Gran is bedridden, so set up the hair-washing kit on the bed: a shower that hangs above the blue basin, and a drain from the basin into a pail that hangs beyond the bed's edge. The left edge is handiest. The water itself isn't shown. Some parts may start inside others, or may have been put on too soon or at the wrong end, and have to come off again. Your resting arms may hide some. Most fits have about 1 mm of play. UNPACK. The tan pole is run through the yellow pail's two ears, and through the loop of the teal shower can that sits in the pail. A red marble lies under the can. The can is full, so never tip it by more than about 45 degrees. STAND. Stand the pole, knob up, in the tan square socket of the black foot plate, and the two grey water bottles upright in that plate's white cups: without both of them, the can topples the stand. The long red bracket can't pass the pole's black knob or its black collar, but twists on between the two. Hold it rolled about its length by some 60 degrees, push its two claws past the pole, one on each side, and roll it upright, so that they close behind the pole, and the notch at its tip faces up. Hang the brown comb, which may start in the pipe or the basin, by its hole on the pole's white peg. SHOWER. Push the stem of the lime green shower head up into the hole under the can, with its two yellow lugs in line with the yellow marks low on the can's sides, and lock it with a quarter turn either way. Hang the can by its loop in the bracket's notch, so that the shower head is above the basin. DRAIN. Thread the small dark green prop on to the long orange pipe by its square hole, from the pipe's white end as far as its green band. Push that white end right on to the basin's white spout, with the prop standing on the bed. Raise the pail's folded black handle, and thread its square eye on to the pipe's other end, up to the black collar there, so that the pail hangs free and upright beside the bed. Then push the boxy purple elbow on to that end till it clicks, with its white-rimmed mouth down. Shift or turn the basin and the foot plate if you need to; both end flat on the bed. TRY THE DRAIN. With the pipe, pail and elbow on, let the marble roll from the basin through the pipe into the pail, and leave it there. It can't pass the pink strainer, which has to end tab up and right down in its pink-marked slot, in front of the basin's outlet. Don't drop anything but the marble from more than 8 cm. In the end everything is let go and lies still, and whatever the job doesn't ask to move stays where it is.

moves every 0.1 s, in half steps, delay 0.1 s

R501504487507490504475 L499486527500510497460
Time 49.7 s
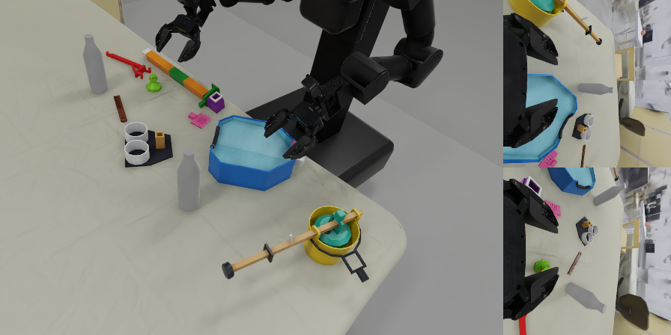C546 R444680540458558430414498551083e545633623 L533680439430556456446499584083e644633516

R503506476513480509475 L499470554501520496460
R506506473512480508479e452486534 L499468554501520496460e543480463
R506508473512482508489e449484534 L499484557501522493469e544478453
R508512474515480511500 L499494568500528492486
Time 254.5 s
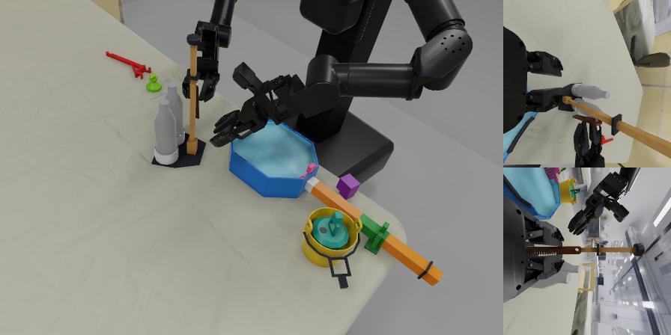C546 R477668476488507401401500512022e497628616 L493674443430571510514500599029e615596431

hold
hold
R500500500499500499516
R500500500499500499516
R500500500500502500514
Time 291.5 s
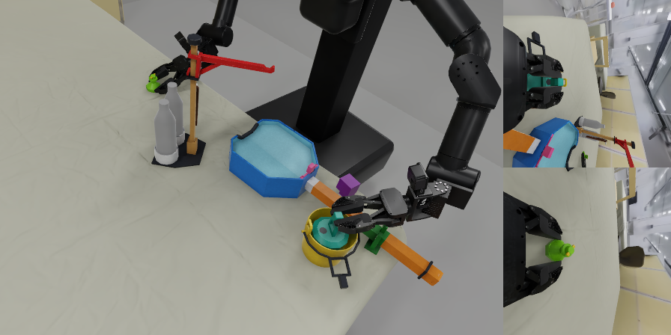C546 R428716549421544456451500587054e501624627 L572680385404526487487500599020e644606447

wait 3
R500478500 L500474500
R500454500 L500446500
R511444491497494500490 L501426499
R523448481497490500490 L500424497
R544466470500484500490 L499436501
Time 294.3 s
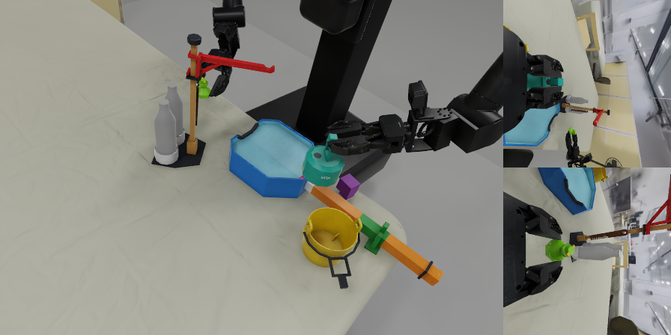C546 R479693516466544417408500538054e495612636 L562643416404527501501500600020e655560443

R561478458499478499490 L474468572501512501490
R542486473500486500490 L480476545500508503490
R540484472499486501490 L482476546500508503490
R554484466499480501490 L478472556499508501490
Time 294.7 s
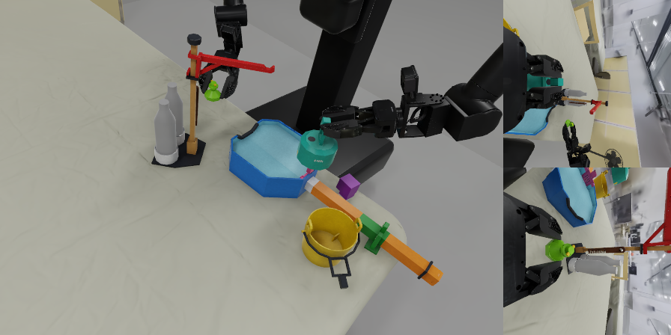C546 R489691510476544414404500527054e494612635 L558640428404527507507500600020e654555443

R564480458499478499490 L474468572500510503490
R540484472499486499490 L482476546500508503490
R540482472497486500490 L482476546500508503490
R554484466499480501490e508516491 L478472556499508501490
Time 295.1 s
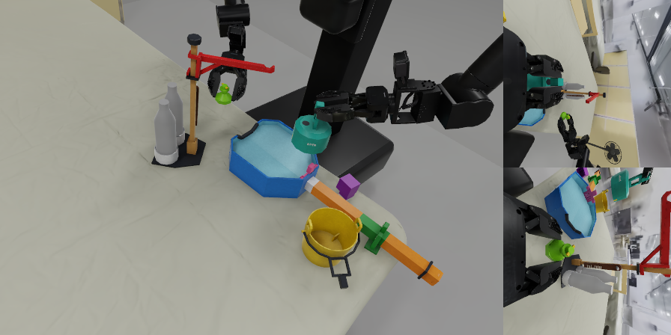C546 R498688504487544411401500515054e494614633 L555636438405527512512500599020e653552444

R564480458499478499490e509522487 L473464570500512503490
R537484472499488499490 L480472545500508503490
R537482472499486501490 L480474545500508503490
R554482466499480501490 L476472557499508501490
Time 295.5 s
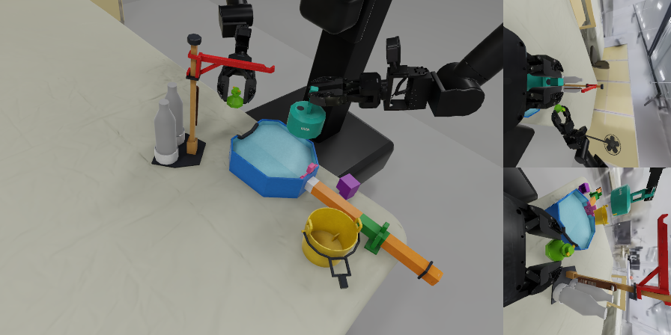C546 R508686498498544410400500502054e495617630 L551633449405528517517499598020e652548444

R564476458499478499490 L473464573500510503490
R539484473499486499490 L482472546500508503490
R539484473497486500490 L483474544500508503490
R554486466499480501490 L478474556499508501490
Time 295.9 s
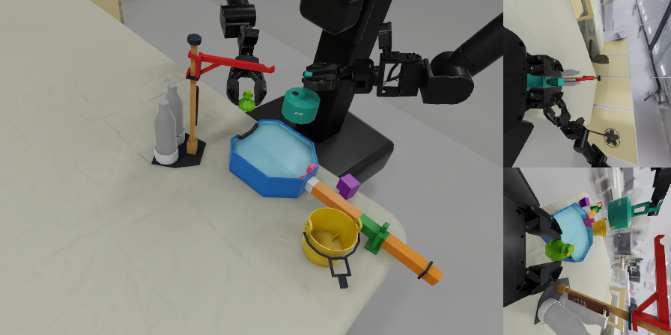C546 R518683492509544411401501490054e494620626 L548629460406528522522499597020e652545445

R565480460500478500490 L473466573500512503490
R541482470497484500490 L480472550500508503490
R544482470497484500490e509520476 L484478540500506503490
R553486467500480500490e510526466 L483484542500506503490
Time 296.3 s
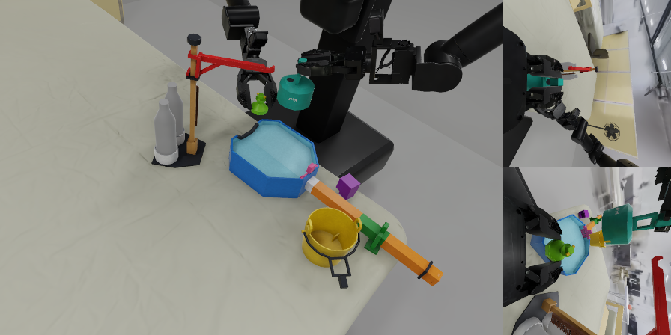C546 R529681486521544413403500476054e494624620 L544626470408528526527500596020e651543445

R554478463499480499490 L483482547502508504490
R532484475499488501490 L487484532502506504490
R529488481499490501490 L492494517
R532490481500490500490 L495502509
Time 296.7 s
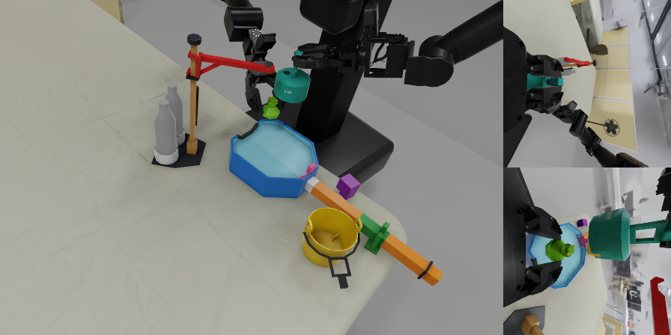C546 R537679480531544416406501466054e495628614 L542625476408528529530500595020e651545445

R529488481499490499490 L496504507
R524492486499492501490 L497502503
R517496488499494501490 L497500506
R517496491500494500490 L497500506
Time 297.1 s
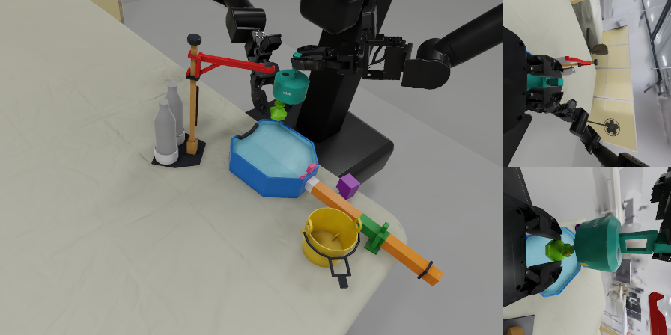C546 R543677477536544418408500460054e495630610 L542627477408527530531500595020e652547444

R514496491500494500490 L499498504
R514496491 L497498503
R514496491500496500490 L497498503
R512496493500494500490 L497498506
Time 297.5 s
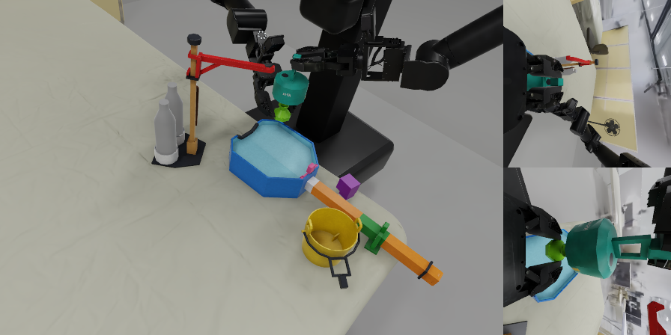C546 R545676475539544419410501457054e495631607 L542628477408527530531500595020e652548444

R507496496 L499496504
L497494503
L497494503
L499494504
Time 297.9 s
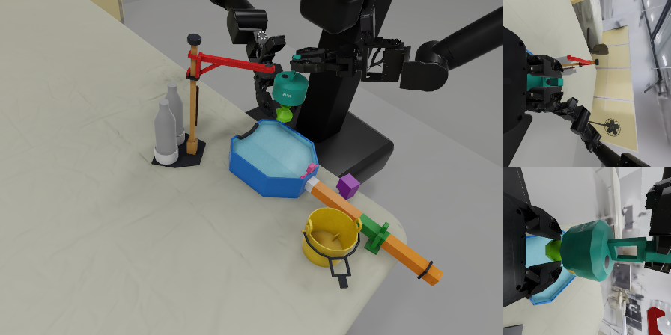C546 R546676475541544420411501455054e495631606 L542628477408527530531500595020e652549444

L499494504
L497494503
L499496501
L499496501
hold
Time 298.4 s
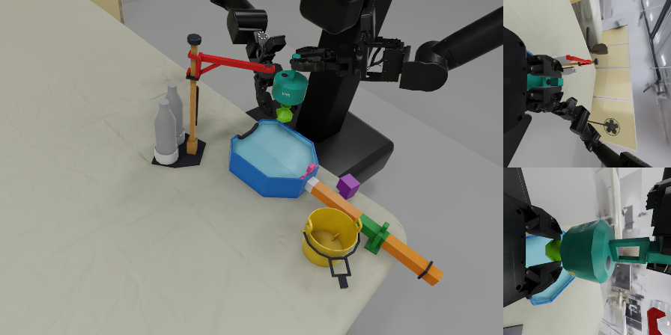C546 R547676475541544420411501455054e495631606 L541628478408527530531500595020e652549444

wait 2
L501506501
L503512503
L503518503
L504516501
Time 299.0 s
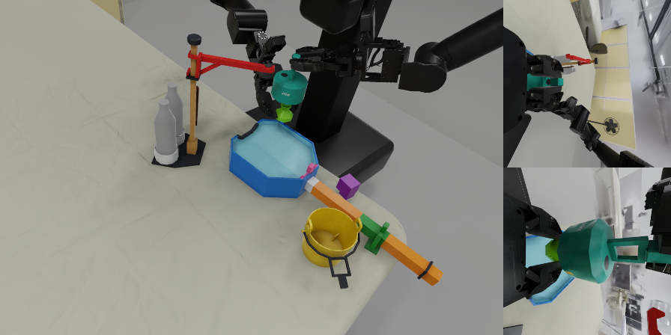C546 R547676475541544420411501455054e495631606 L541628478408526530531500595020e652551443

L503514500
L501516499
L501516499
L503510497
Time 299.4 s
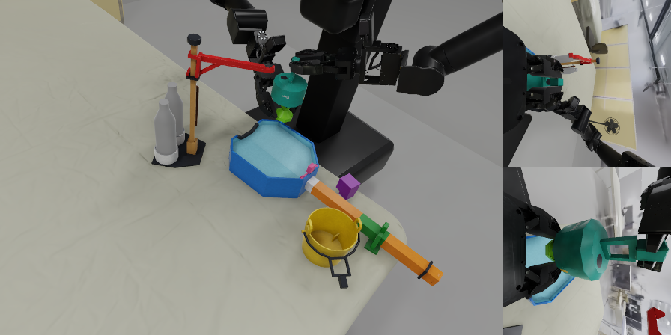C546 R547676475541544420411501455054e495631606 L542631479408526530531500595020e653553443

L503506497
L501504499
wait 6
L500504497
L501506496
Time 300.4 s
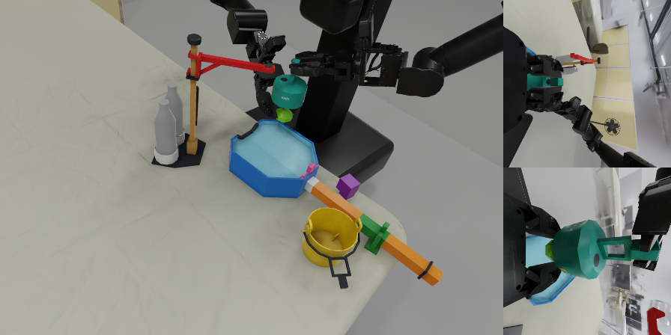C546 R547676475541544420411501455054e495631606 L542632478408526530531500595020e653554443

L500504497
hold
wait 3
L499502501
L500504503
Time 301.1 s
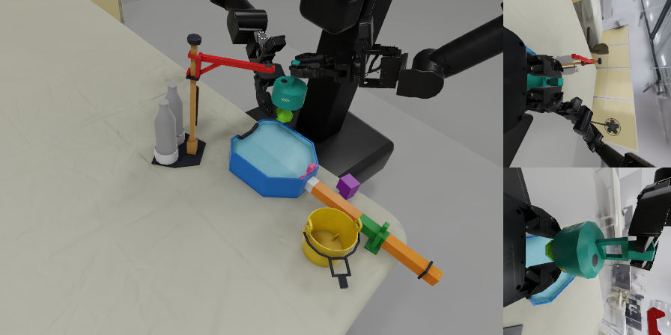C546 R547676475541544420411501455054e495631606 L542633478408527530531500595020e653555443

L500506503
L500508500
L500512500
L500516500
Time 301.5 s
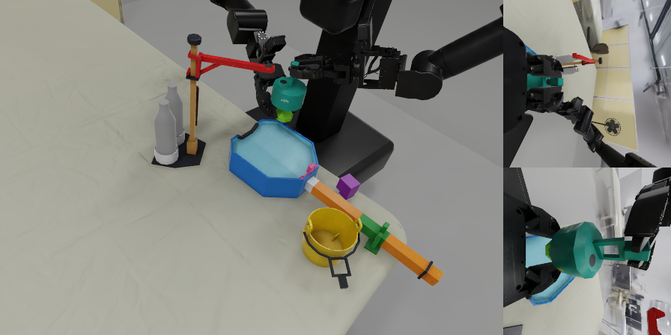C546 R547676475541544420411501455054e495631606 L542634478408526530531500595020e653556443

L501512501
L501504501
hold
hold
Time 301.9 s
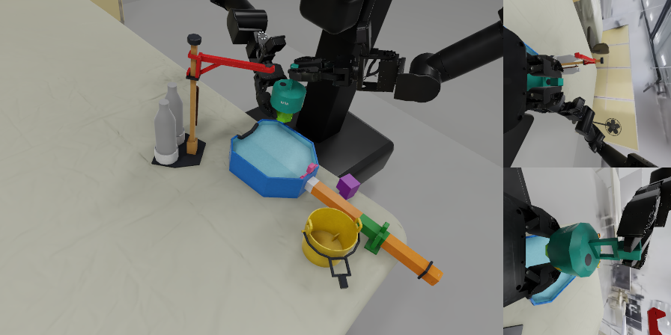C546 R546676475541544420411501455054e495631606 L542636478408527530531500595020e653558442

hold
L500504500
L500510500
L500508500
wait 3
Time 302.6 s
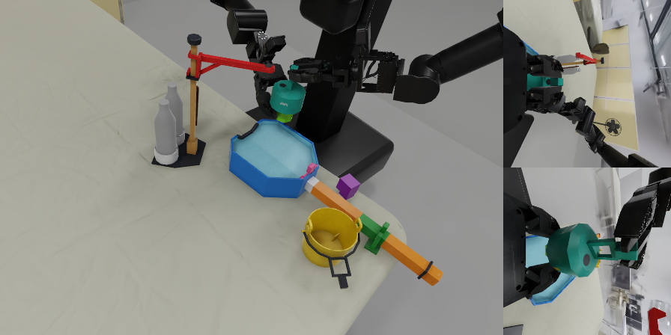C546 R546676475541544420411501455054e495631605 L542637478408526530531500595020e653559442

R503500500500484500490 L501502501500516500490
R503500500500470500490 L503502503500530500490
R494494495497466503490 L498498496499534501490
R493496496497464503490 L498498496497534500490
R494498497497464500490 L498500496497534500490
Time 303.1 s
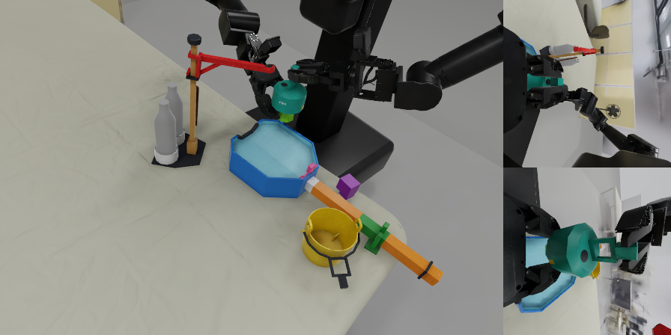C546 R548676476557544431423501437054e490629601 L543637480417526549551499586020e653562442

R494498495499464501490 L498502493497534500490
R493500496499466501490 L497502492497534500490
R491498495499466501490 L497500492499532501490
R493500496499464501490 L497502492500532500490
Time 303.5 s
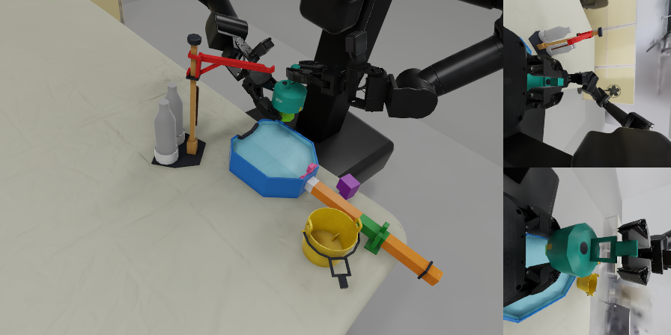C546 R549676477574544449443501418054e485627591 L544636481433526569572499570020e652569441

R493500496499464501490 L495502490499532499490
R493500493499482501490e503502465 L495502490497532500490
R491500492e505504491 L497502489497532500490
R494500497 L498502493499534501490
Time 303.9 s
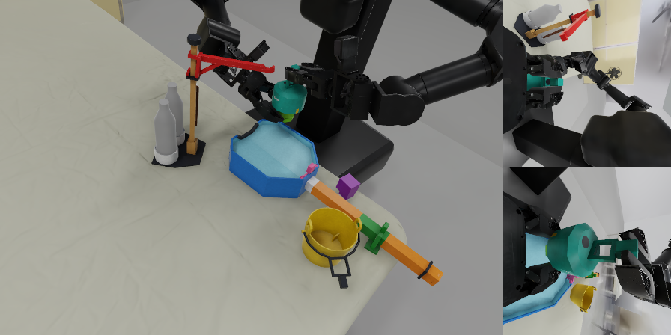C546 R549676477582544464460500408054e483626582 L544636481453526584587499549020e649583441

R494498497 L497502492499534501490
R494498497 L494500492499518501490
R494498497 L493500493
L497502494
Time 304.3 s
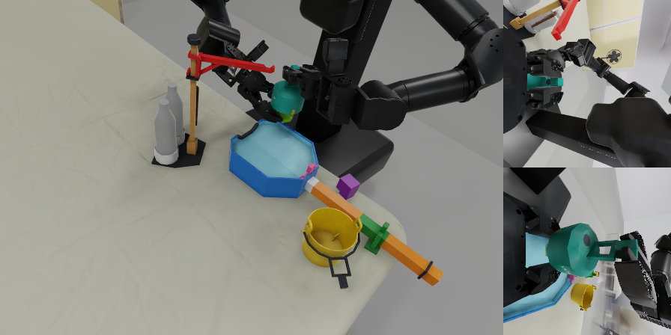C546 R548676476582544463459500409054e484626583 L544636480469526592595500532020e643595441

L497502494
L497502494
L498502496
L498502496
L498502496
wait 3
R503504500
R503508500
R501510501
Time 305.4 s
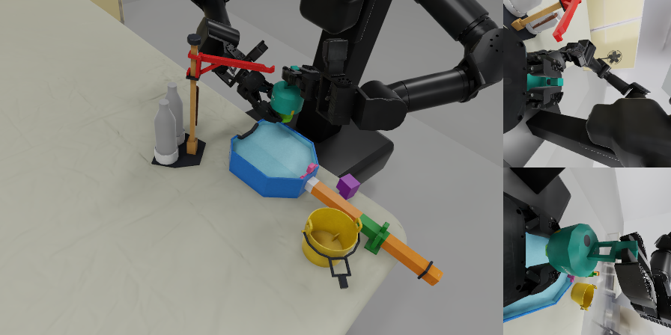C546 R548676476582544463459500409054e484626583 L544637480469526591595500532020e643595440

R501512501
R500500500
R500500500500500500490
hold
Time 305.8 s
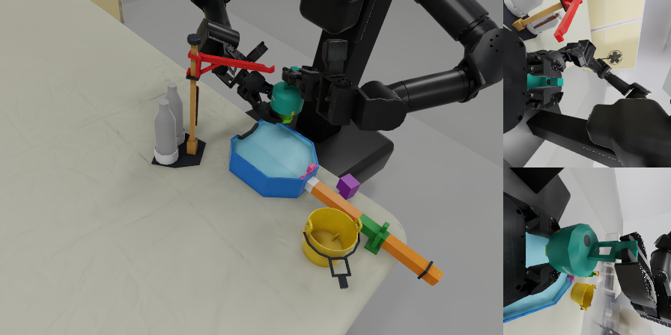C546 R548676476582543463459500409054e484627582 L544637480469527591595500533020e643595440

hold
hold
hold
R500506500
R499510499
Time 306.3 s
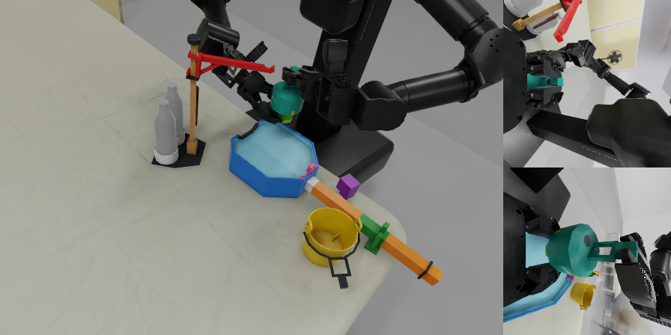C546 R548676476582543463459499409054e484627582 L544637480469527591595500533020e643595440

R497514500
R497518500
R497516500
R496514502
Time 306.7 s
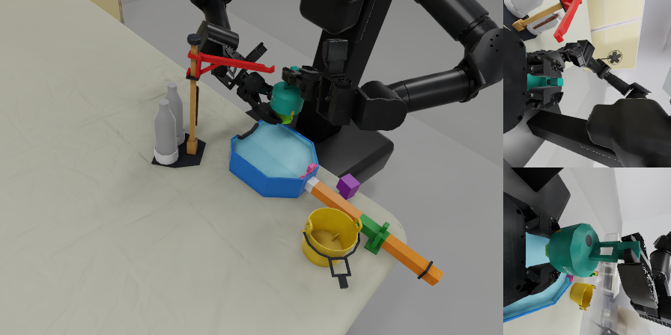C546 R548677475583542463459499409054e485627582 L544637479468527591595500533020e643595440

R496512502
R496512502
R496512502
R500500500500500500490
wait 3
R500502500500500500522
R500502500500500500522
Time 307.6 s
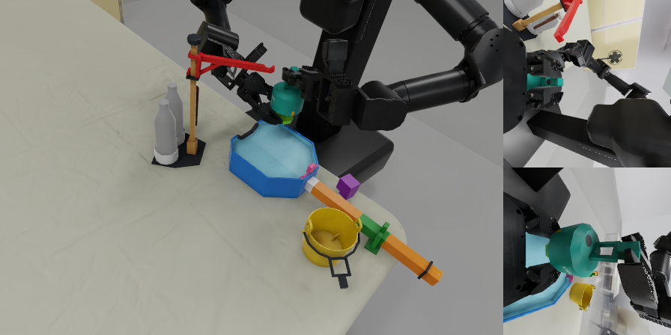C546 R548677475583542463460499409054e485627582 L544637479469527591595500533020e643595440

R500502500500500500519
R499498499500500500510 L501506499
L501506499
hold
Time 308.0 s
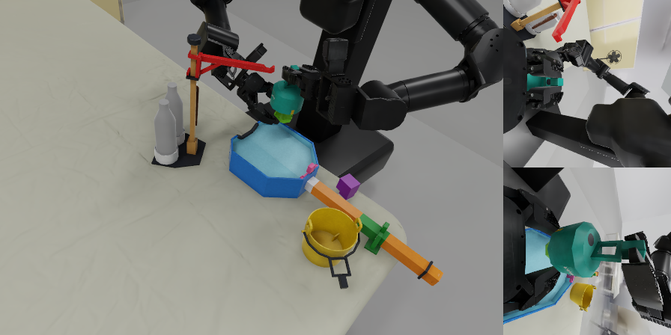C546 R548677475583542463460499409075e485627582 L544636480469526591595501532020e643595440

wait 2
R475500509
R454502520
R438506522
R450502519
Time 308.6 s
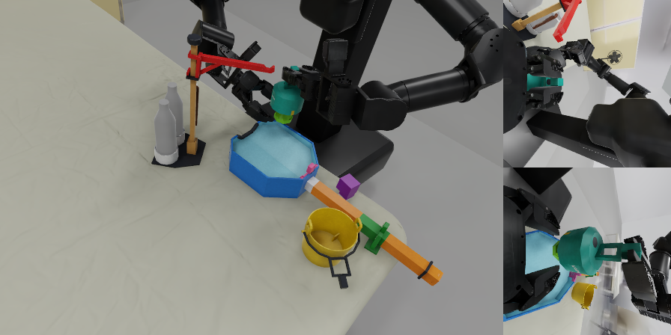C546 R543678478583542463460499408075e483626584 L544637480469526591595500533020e643595440

R458500516
R473500508
R478500506
R479498508
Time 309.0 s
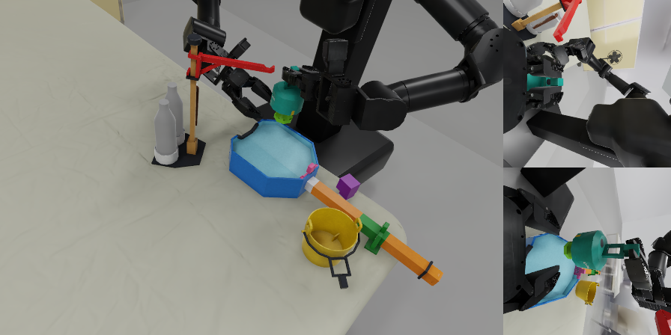C546 R536678481583542463460499408075e482625587 L544637480469526591595500533020e643595440

R476500508
R480500506
R482500508
R483500506
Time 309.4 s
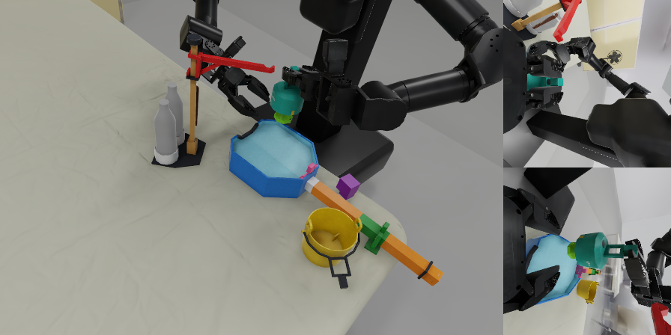C546 R533677482583542463460499408075e481624588 L544637480469526591595500533020e643595440

R482498505
R485498505
R489500503
R496500502
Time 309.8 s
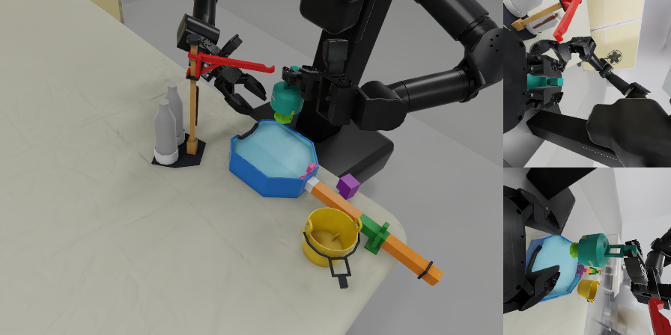C546 R530677483583542463460499408075e480623589 L544637480469526591595500533020e644594440

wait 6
L497492492499486499490
L494484483499470499490
R512490511500516500465 L499476477500464500490
R523478522501532501465 L501478479501464499490
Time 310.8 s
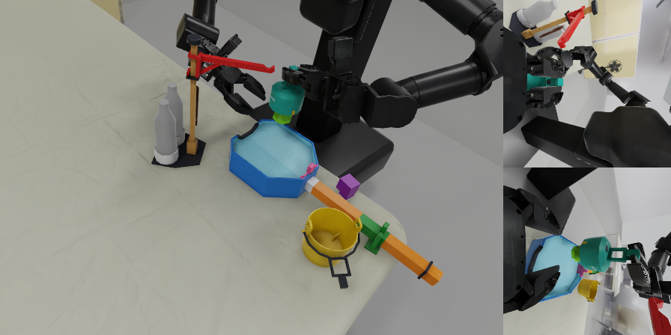C546 R530677483582542460457499410073e480622591 L542635477455527585588501547020e647586440

R537472537503536500470 L501480482501466499490
R544466535501536499485 L501482484501466499490
R542468537501534499500 L501480484500466497490
R542468537501534499500 L502480483500466497490
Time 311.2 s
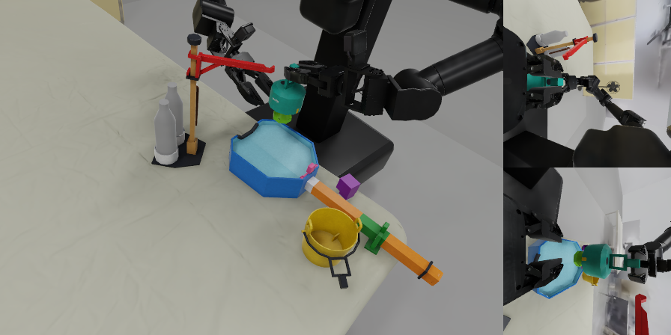C546 R534672488567544440434499425041e480619608 L541631471433527570572500569020e652568441

R528480523501520499500 L499478483500466500490
R519492512 L499480483500464500490
L499478483500464500490
L501478484501466499490
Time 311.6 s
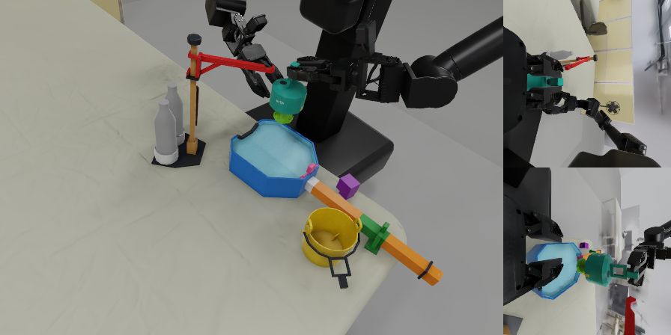C546 R538669492560544433425500434041e482616616 L540627466417528549551500586020e652553443

L498476484501466501490
L497474483501464501490
L495474485500468500490
L494476489499472501490
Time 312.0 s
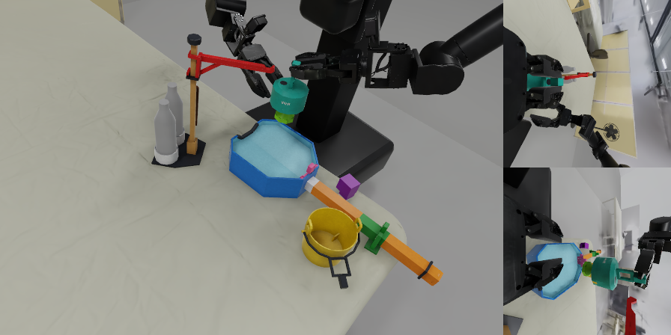C546 R538669492560544433425500434041e482616616 L539623461407528525526500597020e652544446

L481480496499482501490
L475484504501492501490
L475484504500496503490
L478488506
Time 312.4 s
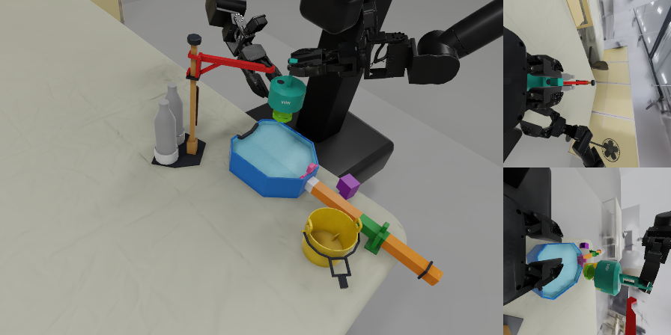C546 R538669492559544433425500434041e482616616 L536621459405529513513500599020e653542447

L479490508
L480490506
L482488505
L482488505
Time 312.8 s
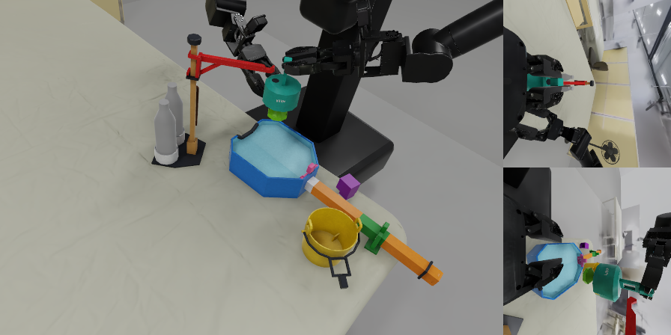C546 R538669492559544433425500434041e482616616 L533621460405529512512499599020e653545446

L480488506
L486490506
L493490504
L497492503
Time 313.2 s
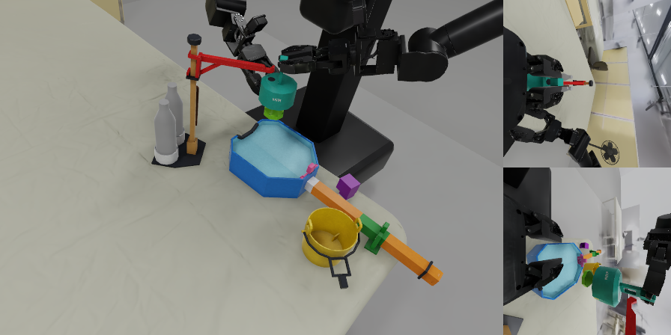C546 R538669492559544433425500434041e482616616 L530620460405528512512499599020e653546445

L497492503
L497492503
L497492503
L499492504
L499496504
hold
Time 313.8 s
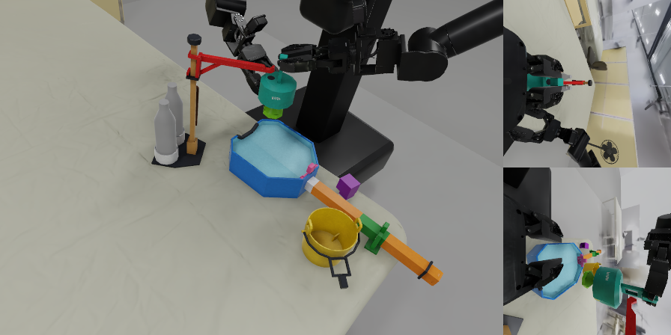C546 R538669492559544433425500434041e482616616 L530620461405528512513500599020e653546445

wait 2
L489498503
L479498505
L473496508
L473496505
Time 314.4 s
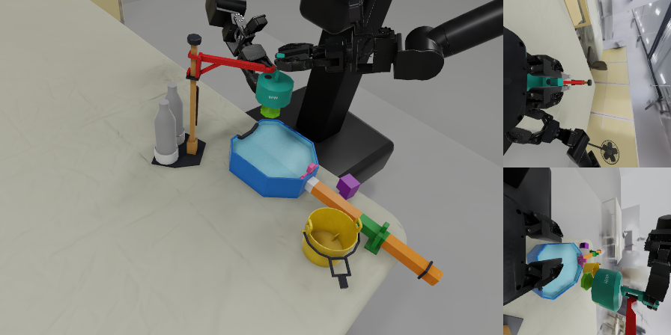C546 R538669492559544433425500434041e482616616 L527620461405528512513500599020e653548444

L475494504
L475494504
L483496503
L492502503
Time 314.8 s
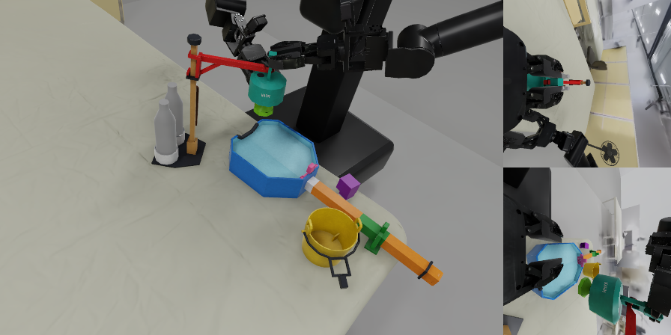C546 R538669492559544433425500434041e482616616 L523619462405528512513500599020e653553443

L493508502
L494514500
L499516499
L501514499
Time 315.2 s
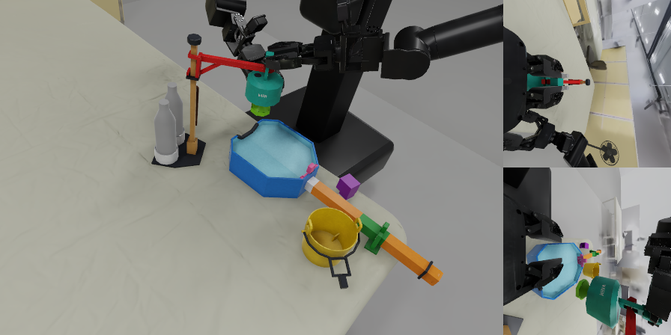C546 R538669492559544433425500434041e482616616 L521620462405527513513500599020e653556442

L501514499
L501518499
L503516500
L503510500
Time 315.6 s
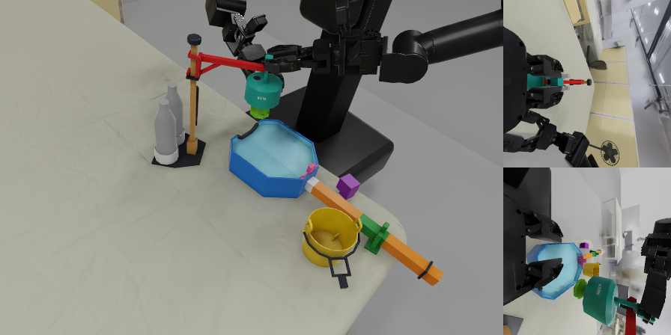C546 R538669492559544433425500434041e482616616 L521622462405527513513500599020e653558442

L501506499
L501506499
L501506499
L501506499
L501504499
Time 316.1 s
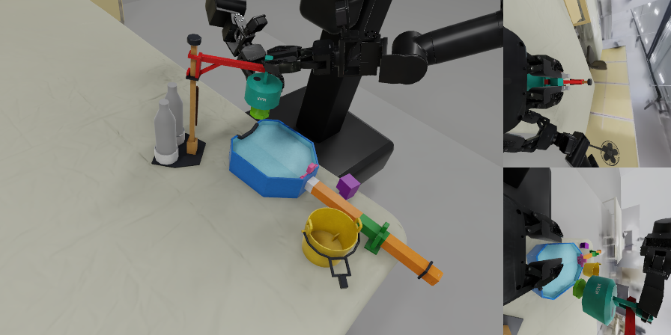C546 R538669492559544433425500434041e482616616 L521623462405527513513500599020e653559442

L501504499
L503504500
L503504500
hold
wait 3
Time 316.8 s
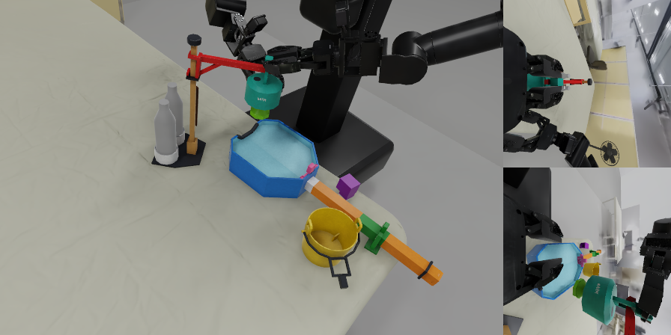C546 R538669492559544433425500434041e482616616 L521623462404527512513500599020e653559442

hold
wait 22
L503500500
L504500498
L503500500500500500523
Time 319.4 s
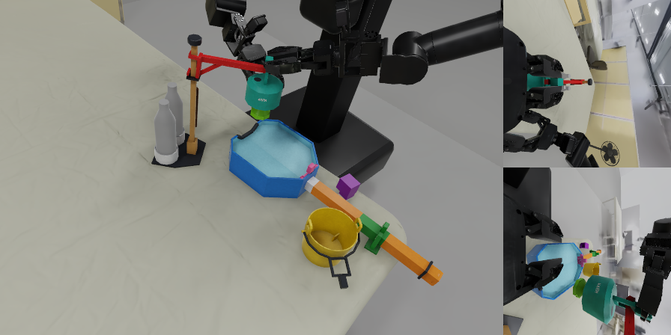C546 R538669492559544433425500434041e482616616 L522623462405527512513500599020e653559442

L501498501500500500523
L500498500500500500520
L500498500500500500509
hold
